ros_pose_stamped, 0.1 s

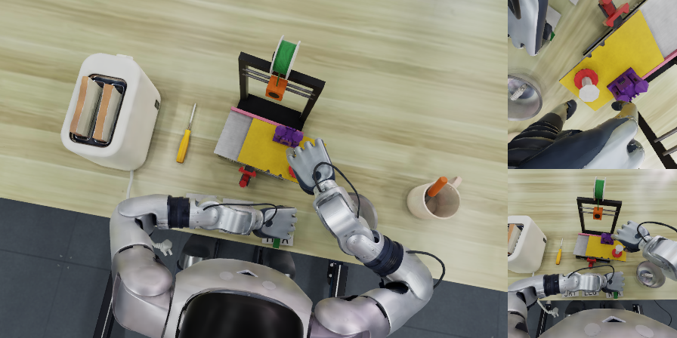R 276 -73 172, 20 -1 -98, 75 64 15, 41, tips -2 69 136, 0 124 134, -11 81 86, -26 81 86, -39 85 77. L 149 -56 32, 5 -5 -100, -2 -100 5, 25, tips 3 77 133, 1 117 134, 12 82 88, 27 82 88, 40 86 80. Camera 132 14 819, 17 1 -98, 19 -98 2
right_pose: {position: {x: 0.2761, y: -0.0730, z: 0.1717}, orientation: {x: 0.420, y: 0.902, z: 0.038, w: 0.091}}
right_gripper: {position: 0.0414}
right_thumb: {thumb_x: -0.0020, thumb_y: 0.0693, thumb_z: 0.1360}
right_index: {index_x: 0.0001, index_y: 0.1245, index_z: 0.1337}
right_middle: {middle_x: -0.0114, middle_y: 0.0806, middle_z: 0.0864}
right_ring: {ring_x: -0.0264, ring_y: 0.0814, ring_z: 0.0858}
right_little: {little_x: -0.0393, little_y: 0.0848, little_z: 0.0767}
left_pose: {position: {x: 0.1486, y: -0.0561, z: 0.0319}, orientation: {x: 0.999, y: -0.010, z: 0.026, w: 0.023}}
left_gripper: {position: 0.0254}
left_thumb: {thumb_x: 0.0027, thumb_y: 0.0773, thumb_z: 0.1332}
left_index: {index_x: 0.0014, index_y: 0.1172, index_z: 0.1339}
left_middle: {middle_x: 0.0117, middle_y: 0.0818, middle_z: 0.0881}
left_ring: {ring_x: 0.0268, ring_y: 0.0820, ring_z: 0.0882}
left_little: {little_x: 0.0401, little_y: 0.0859, little_z: 0.0795}

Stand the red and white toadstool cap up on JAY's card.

right_pose: {position: {x: 0.2774, y: -0.0734, z: 0.1698}, orientation: {x: 0.421, y: 0.902, z: 0.038, w: 0.093}}
right_gripper: {position: 0.0457}
right_thumb: {thumb_x: -0.0022, thumb_y: 0.0698, thumb_z: 0.1358}
right_index: {index_x: -0.0001, index_y: 0.1239, index_z: 0.1336}
left_pose: {position: {x: 0.1488, y: -0.0564, z: 0.0346}, orientation: {x: 0.999, y: -0.010, z: 0.026, w: 0.024}}
left_gripper: {position: 0.0296}
left_thumb: {thumb_x: 0.0029, thumb_y: 0.0779, thumb_z: 0.1329}
left_index: {index_x: 0.0015, index_y: 0.1163, index_z: 0.1337}
